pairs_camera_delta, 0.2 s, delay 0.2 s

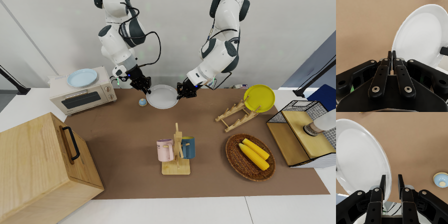R -118 -116 766, 41 63 66, -87 6 49, 24. L 62 -82 749, -52 47 71, -85 -38 -37, 4. Camera 797, 4 -59 -81

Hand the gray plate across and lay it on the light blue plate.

R: position x=+1 y=+0 z=+1 rotation rx=+0.1 ry=+0.1 rz=+0.1 grip=-2 | L: position x=+1 y=+0 z=+1 grip=-4
